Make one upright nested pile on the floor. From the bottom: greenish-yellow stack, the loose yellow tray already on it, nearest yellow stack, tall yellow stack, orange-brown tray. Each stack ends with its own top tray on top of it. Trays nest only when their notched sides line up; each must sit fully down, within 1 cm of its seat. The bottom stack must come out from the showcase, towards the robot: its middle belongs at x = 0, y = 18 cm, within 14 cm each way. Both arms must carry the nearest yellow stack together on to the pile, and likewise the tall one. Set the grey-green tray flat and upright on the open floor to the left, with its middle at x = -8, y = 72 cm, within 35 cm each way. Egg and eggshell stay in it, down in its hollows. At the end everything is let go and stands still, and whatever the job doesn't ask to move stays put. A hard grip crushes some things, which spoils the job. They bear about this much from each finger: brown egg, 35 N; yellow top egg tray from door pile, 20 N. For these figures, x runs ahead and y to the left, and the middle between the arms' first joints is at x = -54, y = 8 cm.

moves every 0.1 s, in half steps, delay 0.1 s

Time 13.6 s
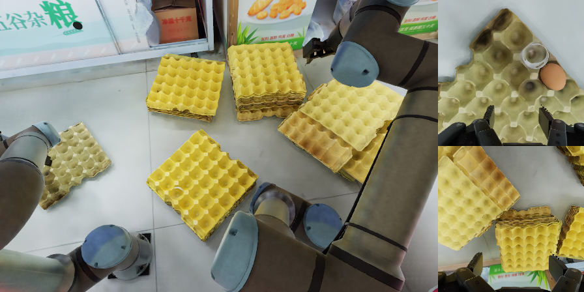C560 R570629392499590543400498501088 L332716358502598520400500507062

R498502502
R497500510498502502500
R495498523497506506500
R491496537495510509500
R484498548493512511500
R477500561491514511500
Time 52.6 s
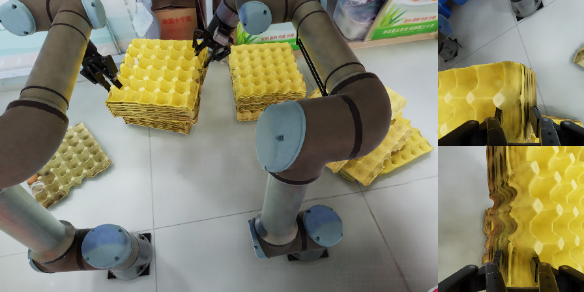C560 R480661429449586493414450513040 L411664401545584468414550511040

R487512524 L487512526
R489512524502502500490 L487512526
R487512524 L487512526500502500490
R485516526 L485514528
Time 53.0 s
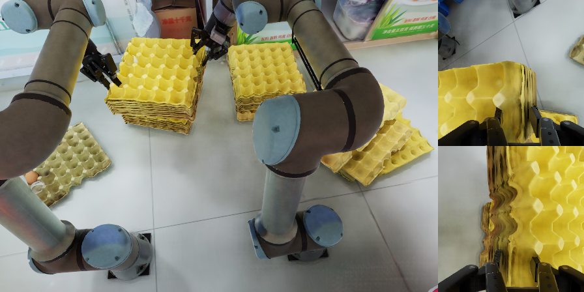C560 R478664434449586494414450513040 L408666406545584468414550511040

R487516526 L487514528
R489512522 L489512524
R489512522 L489512522
R489514522500502500490 L489514524
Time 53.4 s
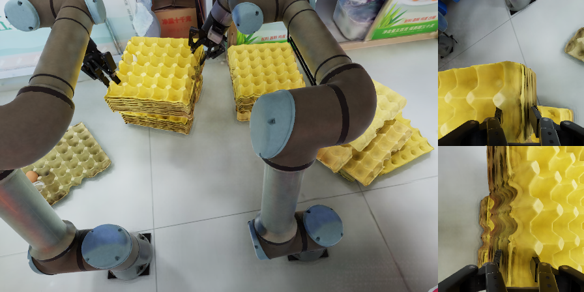C560 R476666438449586494414450513040 L406669411544584468414550512039

R487516524 L487516528
R487516524 L487516528500502500490
R488512520 L488512520
R490512519 L490512519
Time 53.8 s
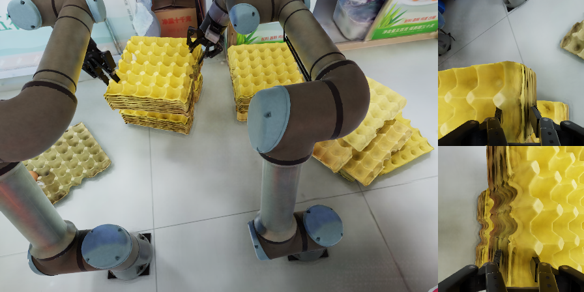C560 R474669442449586494415450514040 L404671415544584467414550512039

R488514520 L491512521
R487516524500502500490 L487516526
R487518524 L487516526500502500490
R492512515 L492512517
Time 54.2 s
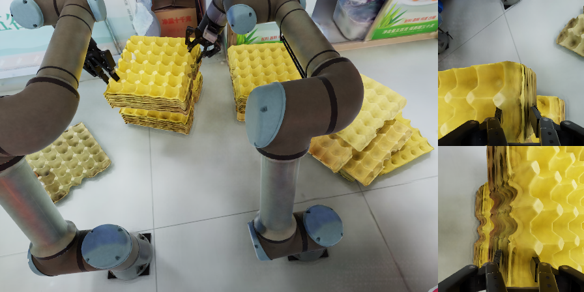C560 R472671446449586495415450515040 L402674419544584467414550513039

R492512515 L492512517
R490514515 L490514517
R487520522500502500490 L487520526
R488518520 L489518524500502500490
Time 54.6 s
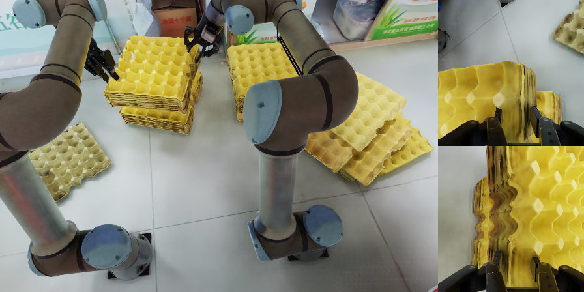C560 R470674449449586495415450515040 L400676423544584467414550513039

R490518519 L491518521
R490520519 L491520521
R490522519500502500490 L489522522500502500490
R492518515 L490518519
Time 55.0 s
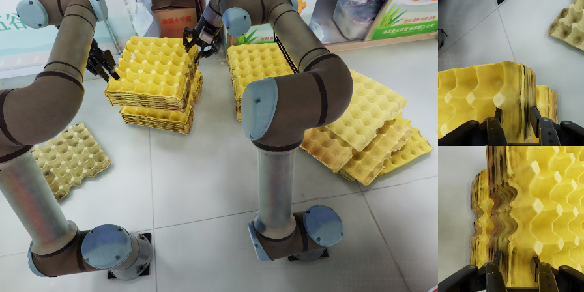C560 R469677452449586495415450516040 L398680427543584466415550514039

R493520511 L492520515
R493524509500502500490 L494524513500502500490
R493528509 L494528515
R495528507500504500490 L494526513498504500490
